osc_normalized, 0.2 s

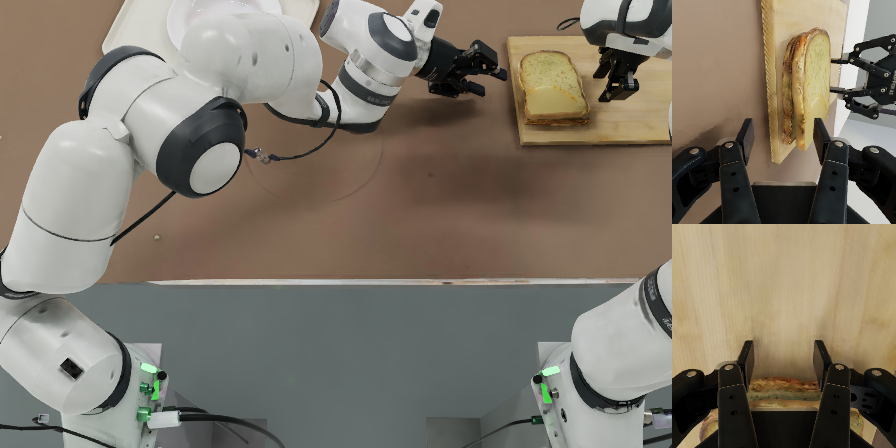R 516 -474 32, 0 4 -100, -100 -2 0, 50. L 509 -262 54, -1 -86 -50, -2 -50 86, 55. Camera -211 16 1063, 40 1 -92, 0 -100 -1

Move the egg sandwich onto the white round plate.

[0.000, 0.000, 0.000, 0.000, 0.000, 0.000, -0.14, -0.001, -0.010, -0.028, 0.002, -0.004, 0.000, -0.25]
